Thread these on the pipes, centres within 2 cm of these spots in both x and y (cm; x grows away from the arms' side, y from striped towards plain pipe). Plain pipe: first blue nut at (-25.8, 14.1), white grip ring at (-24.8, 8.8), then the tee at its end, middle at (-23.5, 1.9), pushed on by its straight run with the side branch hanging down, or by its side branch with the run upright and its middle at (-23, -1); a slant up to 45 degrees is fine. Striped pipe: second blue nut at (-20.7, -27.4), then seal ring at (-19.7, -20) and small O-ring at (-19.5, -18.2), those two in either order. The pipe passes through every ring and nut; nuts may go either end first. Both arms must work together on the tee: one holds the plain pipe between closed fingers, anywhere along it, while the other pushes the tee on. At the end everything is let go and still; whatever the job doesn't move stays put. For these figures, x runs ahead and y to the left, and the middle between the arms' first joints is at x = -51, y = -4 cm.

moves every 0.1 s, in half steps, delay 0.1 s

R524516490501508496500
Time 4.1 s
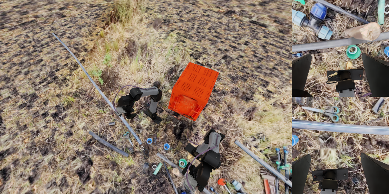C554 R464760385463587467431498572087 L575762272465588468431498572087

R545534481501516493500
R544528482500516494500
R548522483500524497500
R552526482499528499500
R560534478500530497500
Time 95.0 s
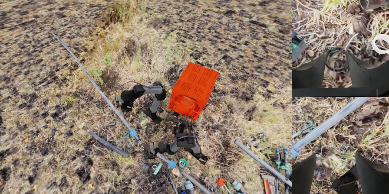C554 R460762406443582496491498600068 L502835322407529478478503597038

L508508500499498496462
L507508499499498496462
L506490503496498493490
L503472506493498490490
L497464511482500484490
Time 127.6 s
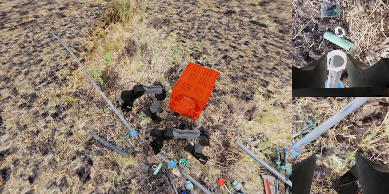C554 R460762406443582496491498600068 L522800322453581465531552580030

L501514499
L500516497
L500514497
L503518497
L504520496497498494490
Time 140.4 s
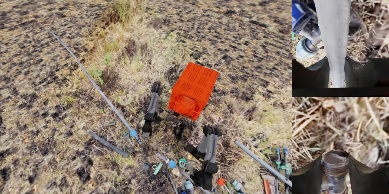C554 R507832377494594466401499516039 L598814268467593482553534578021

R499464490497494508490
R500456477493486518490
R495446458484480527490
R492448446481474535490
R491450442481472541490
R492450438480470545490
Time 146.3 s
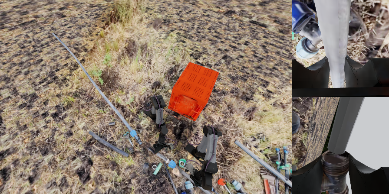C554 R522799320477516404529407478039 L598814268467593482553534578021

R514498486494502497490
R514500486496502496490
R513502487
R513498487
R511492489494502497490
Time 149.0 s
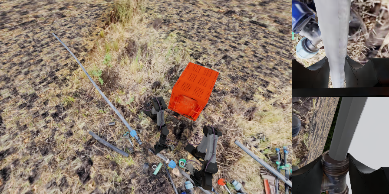C554 R523800319474515405527406478039 L598814268467593482553534578021

R511488497
R511488497
R511490497
R511488497
R511488497
R511490497
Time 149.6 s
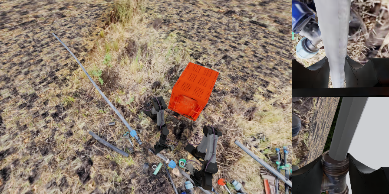C554 R523800319474515405527406477039 L598814268467593482553534578021

R511490497
R511490497
R511490497
R511492497
R510492496
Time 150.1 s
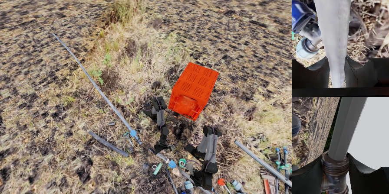C554 R523800319473515405527406478039 L598814268467593482553534578021

R509492497
R509492497
R509492497
R509492497
R509492497
R509492497
R509492497
R509492497
R509492497
R500496503497494500490
R490498510497494500490
R491498511499494501490
R479498515
R481488515
R486488511
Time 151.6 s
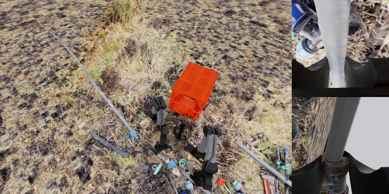C554 R525798318478515404527406479039 L598814268467593482553534578021

R490490507
R491490506
R494492503497504503490
R500492500497506503490
R500492500497506503490
R500494500
R500496500
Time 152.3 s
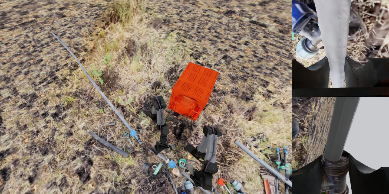C554 R525798318477515404527406479039 L598814268467593482553534578021

R500496500
hold
R500496500
R500496500
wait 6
R500496500
hold
R500496500
R499502499
R497508500
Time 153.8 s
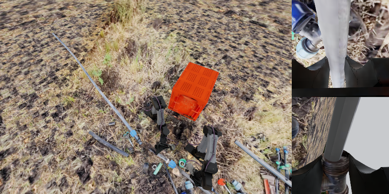C554 R525798318476515404527406479039 L598814268467593482553534578021

R497512500
R497516500
R499516501
R499518501
R499518501
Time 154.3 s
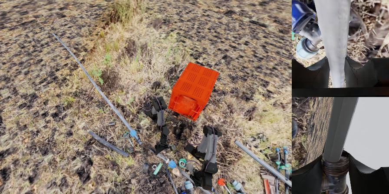C554 R525798318475512404526405481039 L598814268467593482553534578021

R499518501
R499518501
R499516501
R499518501
R499518501
R499516501
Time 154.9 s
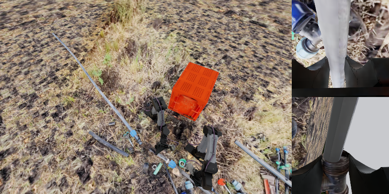C554 R525798318475512404527405481039 L598814268467593482553534578021

R499516501
R499516501
R500516503
R500516503
R499520501
R500524503504498499490
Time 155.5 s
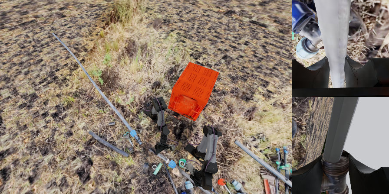C554 R525798318475512404527406481039 L598814268467593482553534578021

R500526503
R500528503504496499490
R500528503506496497490
R500528503507496499490
R500526503507496499490
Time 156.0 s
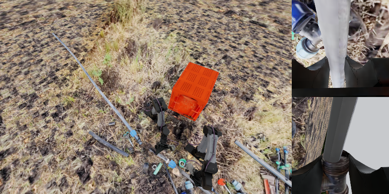C554 R525798318474510404527405483039 L598814268467593482553534578021

R500526503507496499490
R500528503507496499490
R500528503507496499490
R500528503507496499490
R500528503508496500490
R500528503508496500490
R500526503507496499490
R500528503507496499490
R500528503508496500490
R500528503508496500490
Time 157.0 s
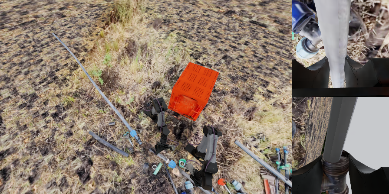C554 R525798318474509404526405484039 L598814268467593482553534578021

R499526504510496502490
R494524506511496503490
R494524506511496503490
R493522507510496502490
R494522506510496502490
R496524507510496502490
R494522506508496500490
R494524506508496500490
R494524506508496500490
R496524507508496500490
R494524506508496500490
R494524506508496500490
R494524506508496500490
R494524506508496500490
R496524507508496500490
R494524506508496500490
R494524506508496500490
R494524506508496500490
R494524506508496500490
R490522507510500502490
R486522511510504502490
R483522511508504500490
R483522511508504500490
R483522511508504500490
R483522511508504500490
R487522510508502500490
R489522508508502500490
R494520506508498500490
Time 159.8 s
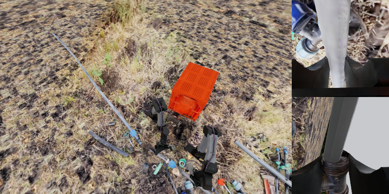C554 R525798318475510404528405483039 L598814268467593482553534578021

R499518504508496500490
R499518504508498500490
R499518504508498500490
R497518506507498499490
R496518504506498500490
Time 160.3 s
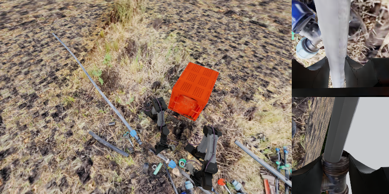C554 R525798318475511404528406482039 L598814268467593482553534578021

R497518503506498500490
R496518504507498499490
R496518504506498500490
R497514506
R496514507
R497514506
